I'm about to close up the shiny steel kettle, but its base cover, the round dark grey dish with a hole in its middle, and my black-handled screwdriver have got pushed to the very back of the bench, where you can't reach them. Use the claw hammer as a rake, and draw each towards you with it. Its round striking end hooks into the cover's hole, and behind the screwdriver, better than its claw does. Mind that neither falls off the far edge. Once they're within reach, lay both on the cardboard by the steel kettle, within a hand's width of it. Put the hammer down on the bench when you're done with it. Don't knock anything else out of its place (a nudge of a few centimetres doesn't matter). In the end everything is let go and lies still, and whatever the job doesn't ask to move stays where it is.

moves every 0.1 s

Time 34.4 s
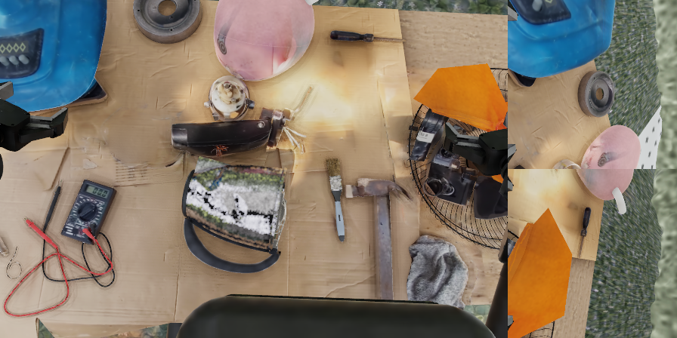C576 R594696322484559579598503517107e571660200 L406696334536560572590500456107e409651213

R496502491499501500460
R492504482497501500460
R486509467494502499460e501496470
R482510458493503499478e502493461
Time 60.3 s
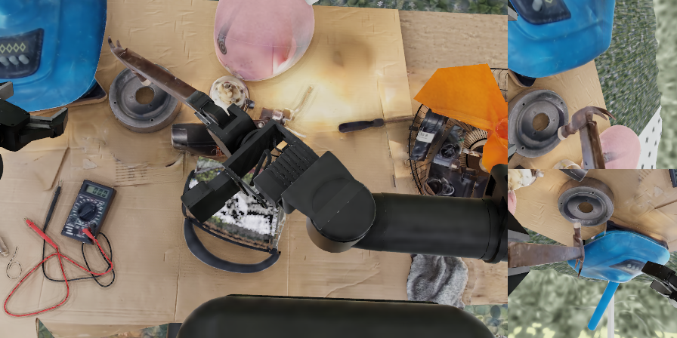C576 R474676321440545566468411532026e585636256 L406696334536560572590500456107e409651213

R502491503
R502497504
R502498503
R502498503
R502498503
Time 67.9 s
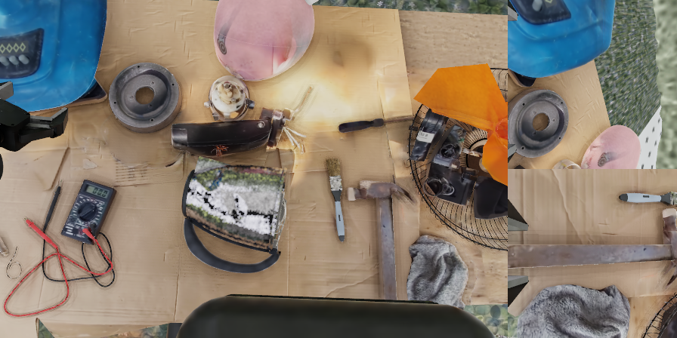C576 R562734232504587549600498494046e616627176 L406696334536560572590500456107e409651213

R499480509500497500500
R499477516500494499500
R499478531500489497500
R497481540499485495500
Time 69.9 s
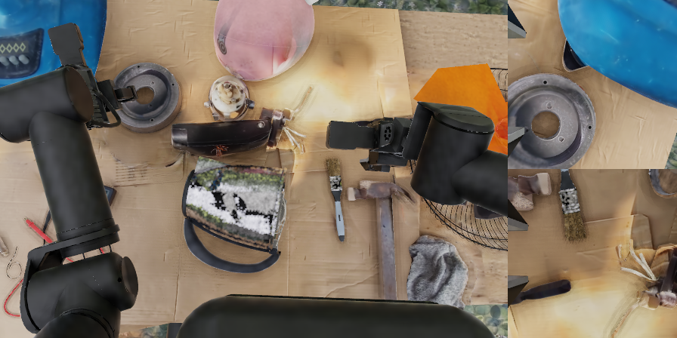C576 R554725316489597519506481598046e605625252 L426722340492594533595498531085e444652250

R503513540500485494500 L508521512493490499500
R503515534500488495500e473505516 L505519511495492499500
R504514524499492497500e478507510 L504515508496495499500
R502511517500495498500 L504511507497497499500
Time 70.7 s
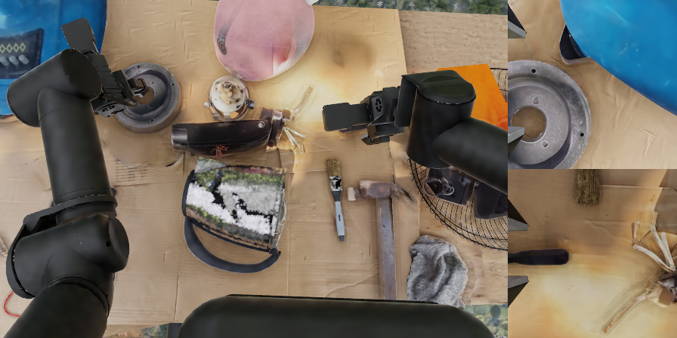C576 R556732330492598517488482598046e594626260 L428730344489596524591500541085e443645260

hold
hold
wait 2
R501508504 L499508501
R501515506501500501500 L498515502500499500500
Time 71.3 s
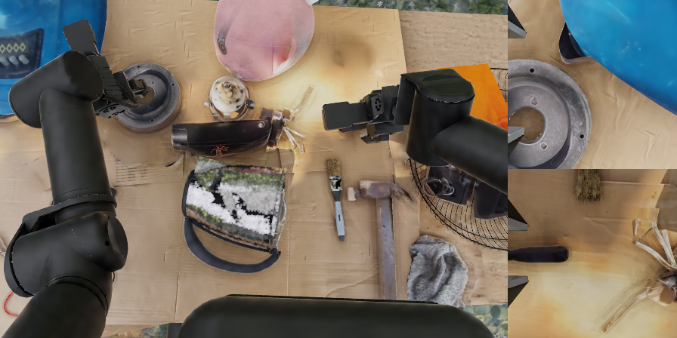C576 R556732331492598517488482598046e593626261 L428732345489596524591500541085e442645260

R501514504 L498512501
R501512501 L499509503
R499510502 L498509505e488491509
R499509501 L499509503e487490509
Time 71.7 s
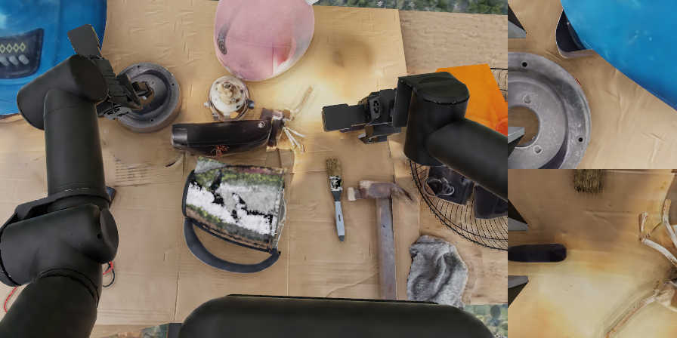C576 R556738332491598518488481597046e588629261 L428738346490597524591499542085e440642264

R499507501 L494507501
R499507501 L497506502
R499507501 L499506503
R499507500 L499506503
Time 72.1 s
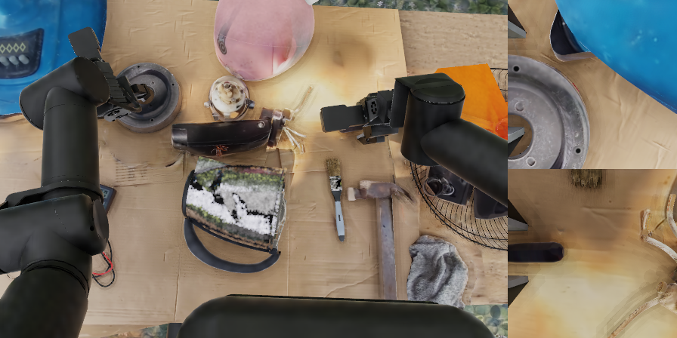C576 R556740333491598518488481597046e585631261 L427741346489597524591500542085e438639266

R499506500 L499505503
R499504500500501501460 L499501502500500500460
R499502500500500501460 L500499502500500500460
R500500500500500501465 L500499501500500500460e497496503
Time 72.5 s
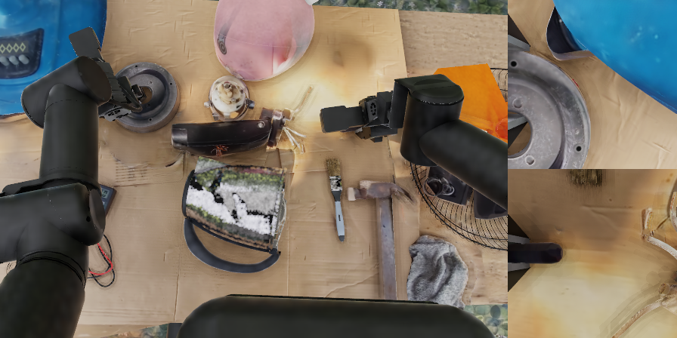C576 R556742333491598518488481597018e584631261 L427742347490597524591500542063e437637269

R499500500500501500483 L500500500500500500460
R499500500500501500483 L497500500500501501460
R499500499500500500483 L499500499500500500460
hold
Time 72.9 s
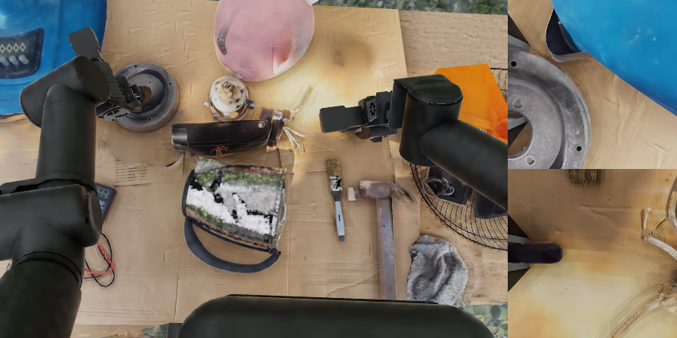C576 R555742332491598518488481597018e584631261 L426741346489597524591500542063e436637269

Le500497503
Le500496504
Le500496504
Le500496504
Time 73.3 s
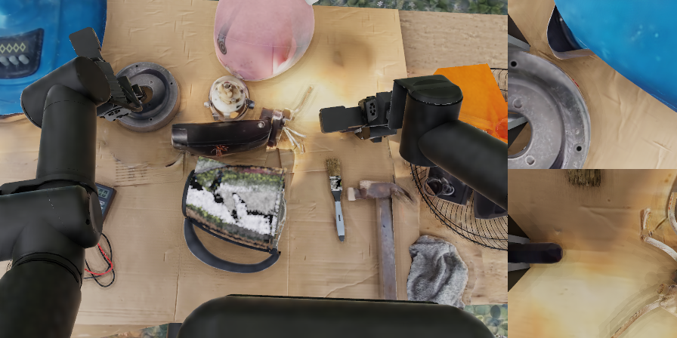C576 R556742332491598518488481597018e584631261 L427742346489597524591500542063e436637269

Le500496504
Le500495504
Le500495504
Le501495505
R497497500 L500494499e499506494
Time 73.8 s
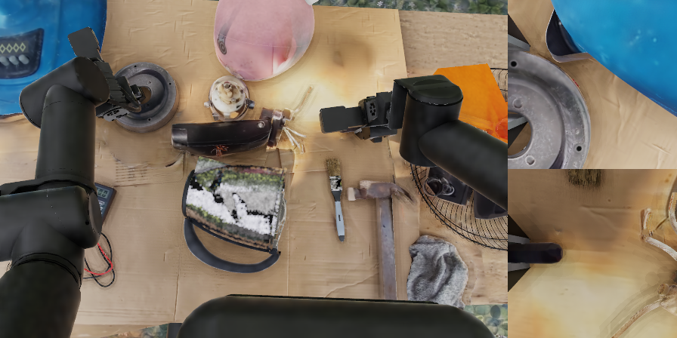C576 R556742332491598518488481597018e584631261 L426741346489597524591500542063e436638267

R494494499 L501488499e497512487
R485489497 L494480492
R480486495500501501490 L489475484
R475481491500505502490 L484474472
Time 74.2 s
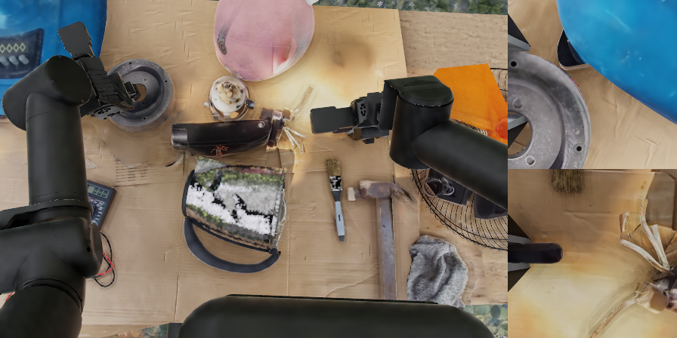C576 R550738330492598518491481598018e587630261 L424732343490597524591500541063e434646258

R476478488501509503490 L481476462
R478475484502514504490 L483484450
R483475480502518505490 L488491443e491523445
R487478477501521506490 L495499436e493521439
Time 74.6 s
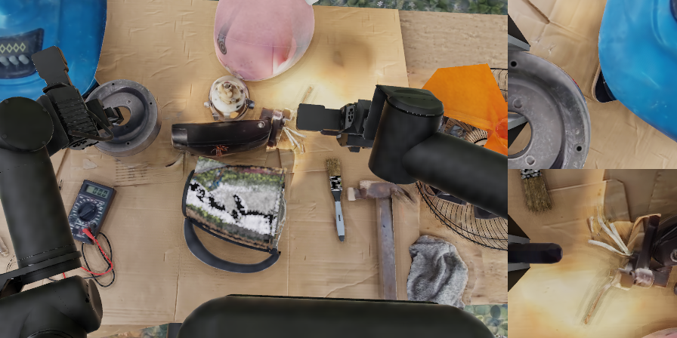C576 R543728324492597523514478597018e592631257 L419724325490596525591498541063e433655238

R489481476500523507490 L495505431
R491488476500524508490 L500506430
R493494476499525509490e499529468 L504506430498500500490
R495499475498525509490 L504506430e495499431
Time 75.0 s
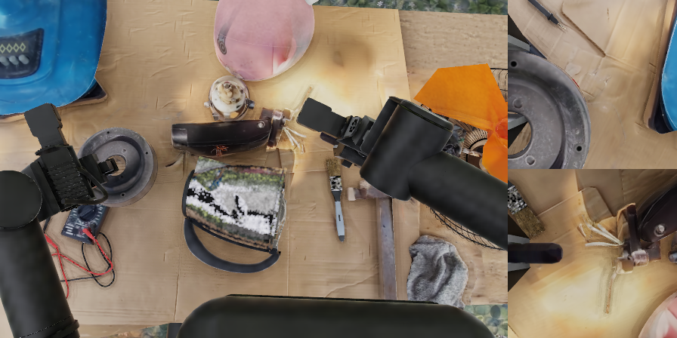C576 R542723316492596527548480585018e593639247 L419724300490596525591499541063e433659214

R493501474497525510490 L504506430e489492428
R492501474497524510490 L504508429498501502490
R494502475498525510490 L509508432
R493502474498525510490 L515510437
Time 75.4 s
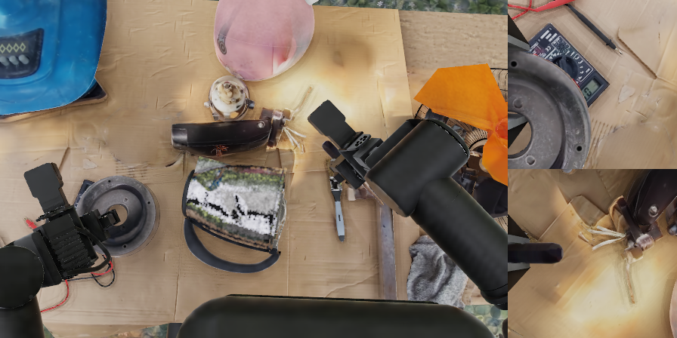C576 R540723307490595529576488564018e586651232 L421726275489596525591500541063e430654188

R493503473497525510490 L519511440e492471443
R491503473496525510490 L524513446e489470451
R490504473495525510490 L524515447497502500490
R487507472493524509490 L525516457
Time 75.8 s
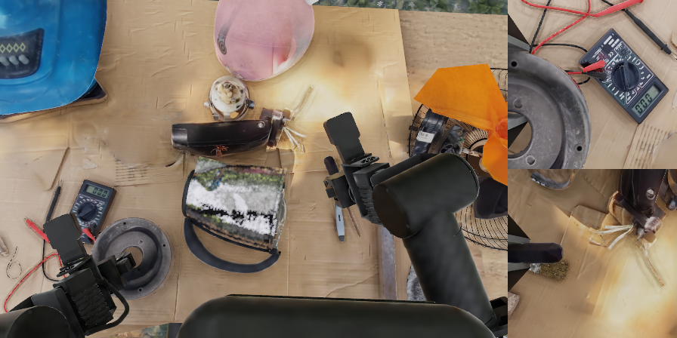C576 R537724297489595528594500534018e572659216 L428731256488596524591501541063e427644171

R484509471491524509490e466506474 L524515466
R483513473489521508490 L519513479e488487490
R482517475488519507490 L515511487e481491497
R480518479488514506490 L505507492
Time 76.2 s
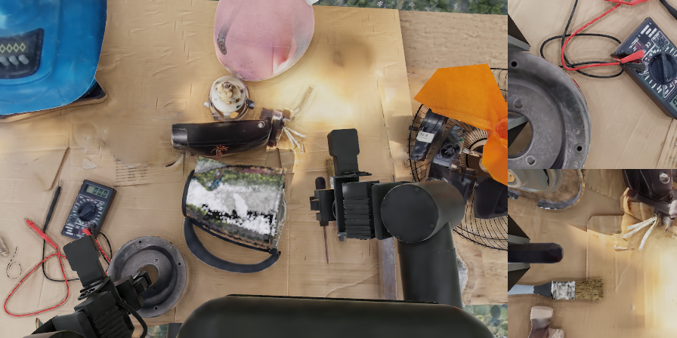C576 R530729287486597518599513506018e560661210 L434735249489597524591500541063e425640166

R486521483488509504490 L504503496
R490517490491504502490
R492513496494502501490 Le484496503
R493506499497501501490 Le484496503
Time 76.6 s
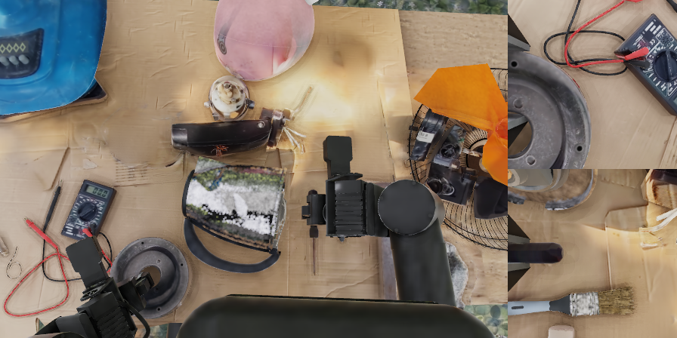C576 R527735283485599508599516498018e560660212 L435735249489597524591500541063e422639167

R495502500e505500504 L499501498
R497500501e505500502
hold
hold
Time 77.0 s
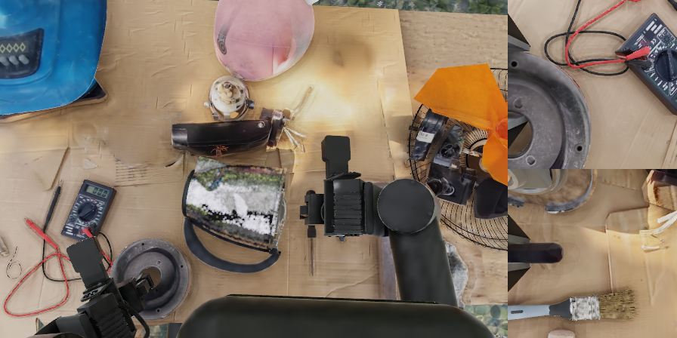C576 R526735283484598507599516498018e561660213 L435736248489597523591500540063e421639167

hold
hold
hold
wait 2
R498504500 L500505499
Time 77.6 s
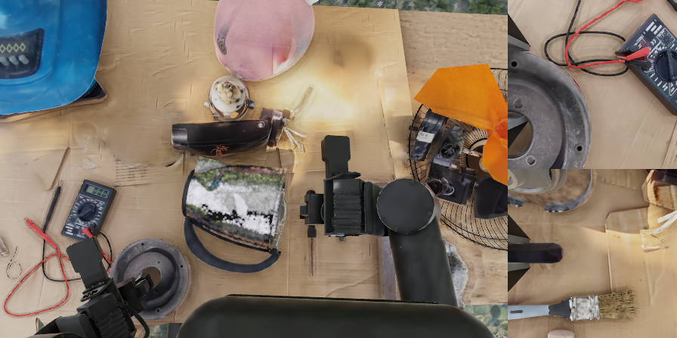C576 R526736283484598507599516498018e561660213 L435735248489597523591501540063e420639167

R497508500 L501509499
R500510500 L502509500
R501506500e517499505 L502504502e491500505
R501505500e519498506 L501504502e490499505
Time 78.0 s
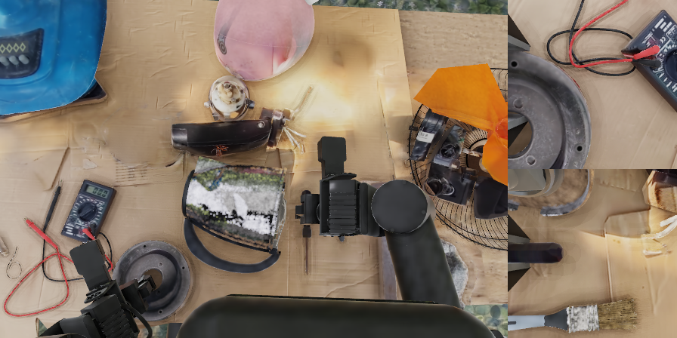C576 R524738284483598508598518497018e564660214 L436738247489597523591500541063e420639168

R504508499 L500506501
R500508499 L501507501
R500507500 L502507502
R501505500e515498507 L501504502
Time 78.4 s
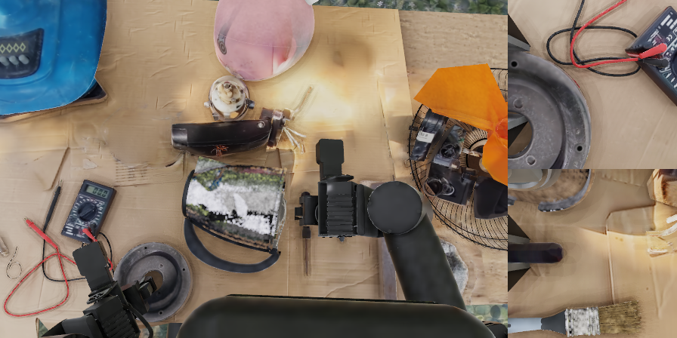C576 R524741283483598507599517498018e566660216 L435741247489597523591501540063e418640169

R502502500500500499523e515498506 L501501502501500500518e495500503
R505502500500499498523 L501501502501500500518e494499503
R501500500500499500519 L500500501500500500516
R501500500500500500506 L500500501500500500505
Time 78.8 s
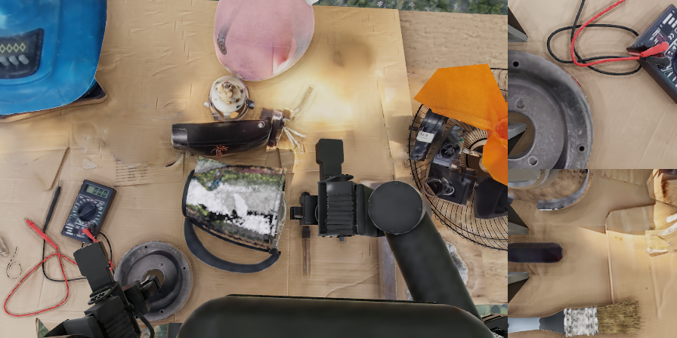C576 R524741284484598507599517498039e570659217 L436742247489597523591501541079e417639170

L500500502
L500499503
L500500502
hold
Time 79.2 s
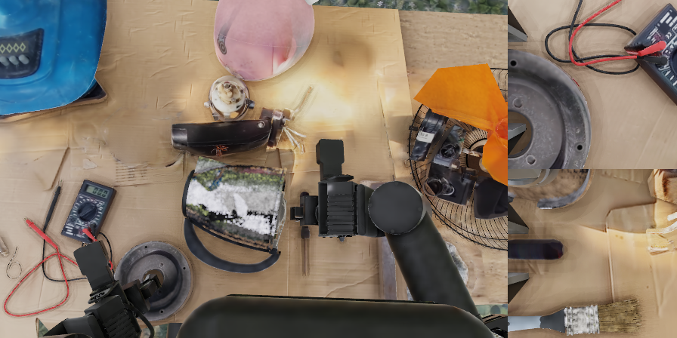C576 R524741284484598507599516498040e570659217 L436742247489597524591501540079e417639170

hold
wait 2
R502494500 L501493498
R503488499 L502486496
R507479499502500500500 L496475495
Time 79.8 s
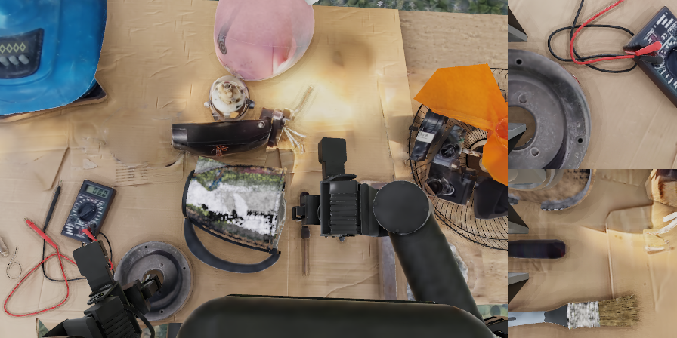C576 R525738283484598508599516498040e572659216 L436738247489597524591500541079e416638168

R510473499504500500500e522497491 L491468495
R518465499506500500500e532495486 L480459498
R525461498508499498500 L473455499
R523462499510499499500 L466457502
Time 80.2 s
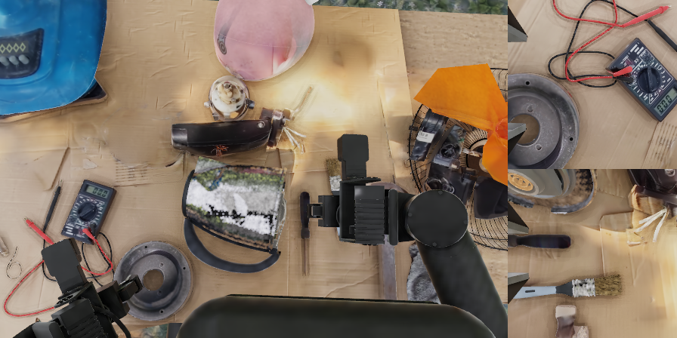C576 R532723283484597517599516500040e580658210 L430722247490597523591499541079e410630165

R523466499511500499500 L465460503
R519474499508500499500 L471469503
R514480499506500500500e518493489 L477477502
R508490500503500500500e512495495 L488489500
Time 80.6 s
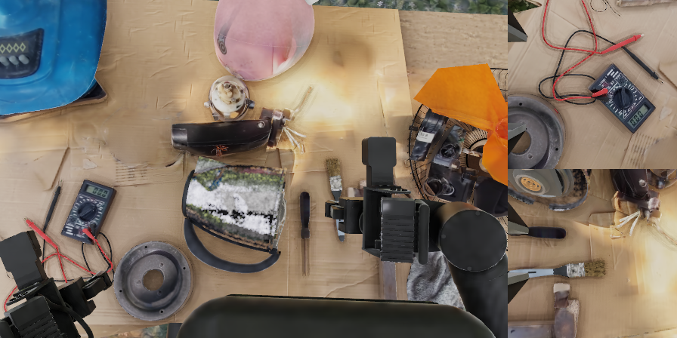C576 R538713283485595527599516501040e587656203 L421711249490597524591500541079e404624164

R504498499 L494496499
hold
hold
hold
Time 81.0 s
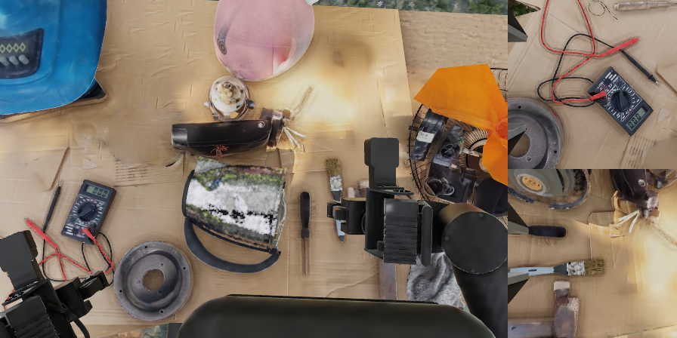C576 R539713283485595528599515501040e588655203 L419710249489597524591500541079e404623164

hold
hold
hold
hold
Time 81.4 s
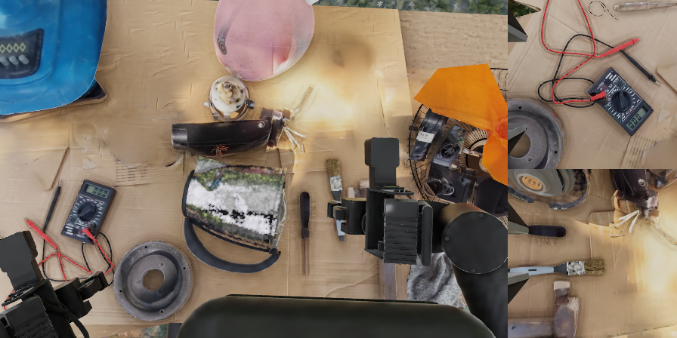C576 R539713283485595528599515501040e588655203 L419710248489597524591500541079e404623164

hold
hold
hold
hold
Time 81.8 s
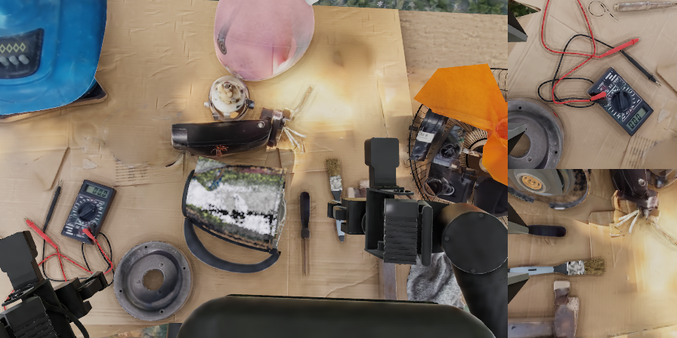C576 R539713283485595528599515501040e588655203 L419710248489597524591500541079e404623164

hold
hold
hold
hold
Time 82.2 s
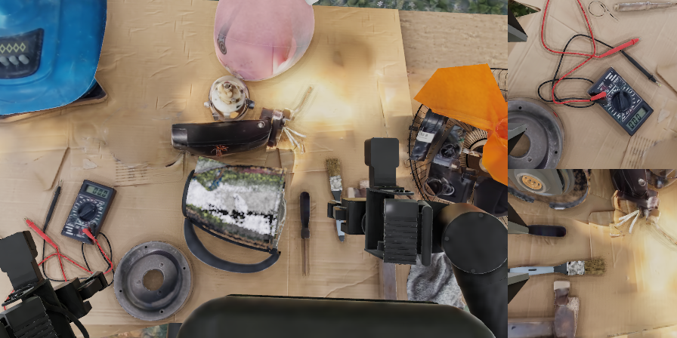C576 R539713283485595528599515501040e588655203 L419710248489597524591500541079e404623164

done
